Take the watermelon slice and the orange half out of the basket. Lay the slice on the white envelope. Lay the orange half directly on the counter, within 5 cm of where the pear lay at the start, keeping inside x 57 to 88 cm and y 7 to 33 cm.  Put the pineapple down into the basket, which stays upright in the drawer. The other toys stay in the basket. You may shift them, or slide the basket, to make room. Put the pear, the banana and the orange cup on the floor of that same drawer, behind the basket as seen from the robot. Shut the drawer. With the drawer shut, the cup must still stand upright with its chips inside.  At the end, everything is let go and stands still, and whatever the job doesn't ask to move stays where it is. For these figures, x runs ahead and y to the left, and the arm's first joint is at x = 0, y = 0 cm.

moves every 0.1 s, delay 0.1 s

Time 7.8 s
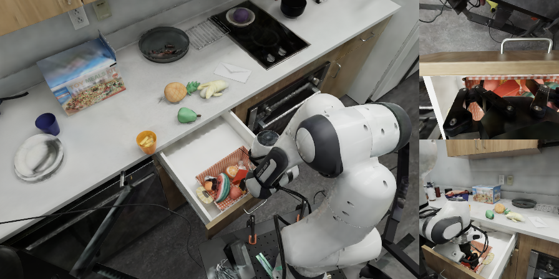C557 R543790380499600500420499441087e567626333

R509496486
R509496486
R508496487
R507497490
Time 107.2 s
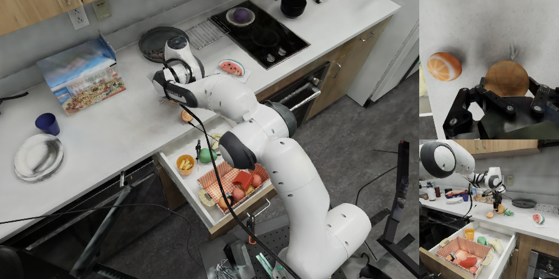C557 R459758474489597519434478572087e529670361

R493503511502498502460
R494502511502498502460
R494503510501498502460
R495504509501498502460
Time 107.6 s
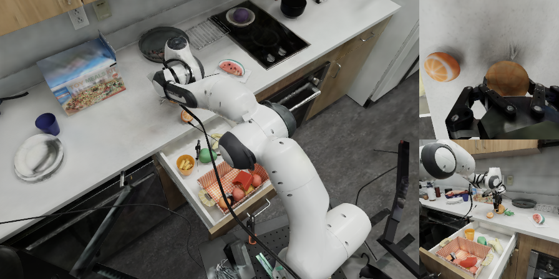C557 R459758475488597520434477572077e529671362

R495503508501498502460
R497501505501499501460
R498502502
R498502499
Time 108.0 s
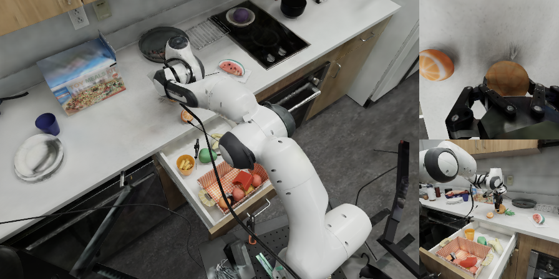C557 R458758477487597521433476570077e529673363

R499502498
R500502498
R500502498
R500502498
R500502498
R500502498
R500502498
R500502498
R500502498
R500502498
R503488493499500499490
R506475488
R510454480497499498490
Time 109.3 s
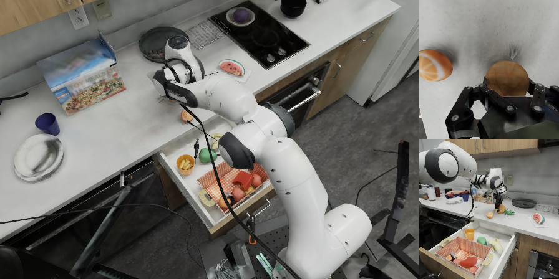C557 R458758478486597521433475570077e529673363

R515434472496499497490
R525430455494499496490
R525445458494500496490
R533454446494500495490
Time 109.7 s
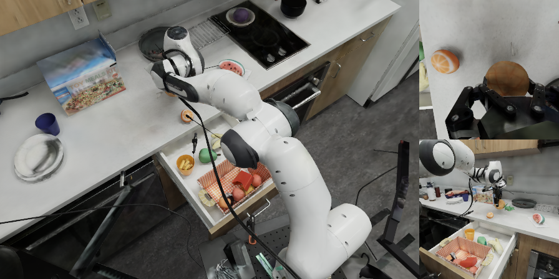C557 R458745474486597520433476570077e531666360

R537474442494500494490
R541488438494500494490
R543495437495500494490
R538496451498500495490
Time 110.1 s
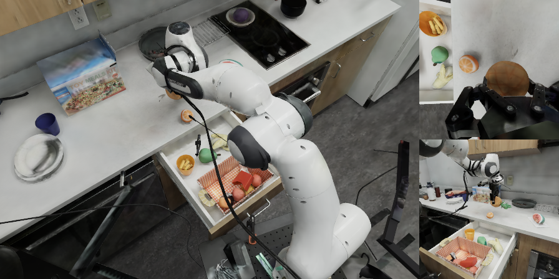C557 R463739462488598514432481571077e534653353

R538496453499500496490
R538497452499500496490
R540498448499500496490
R535495457500500496490
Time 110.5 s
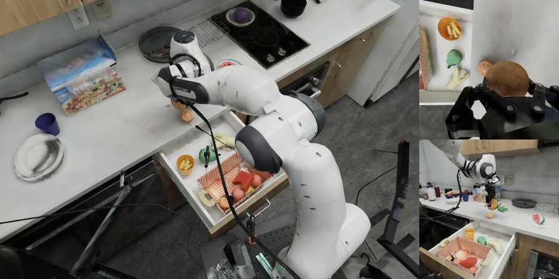C557 R469742451490599511431485571077e538644347

R536495456500500496490
R537495454500501497490
R539497450500501497490
R534495458500501497490
